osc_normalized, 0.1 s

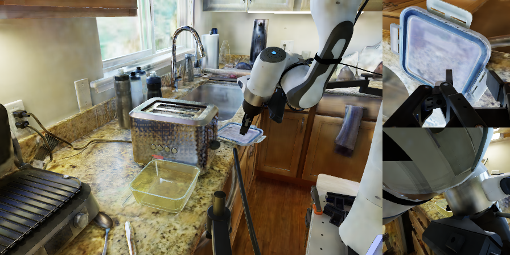R 411 -279 74, 29 -39 -88, -5 91 -42, 49. Camera 180 620 482, 42 -81 -41, -89 -46 0

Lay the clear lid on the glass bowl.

[-0.028, 0.025, -0.016, -0.080, -0.017, 0.039, -0.13]
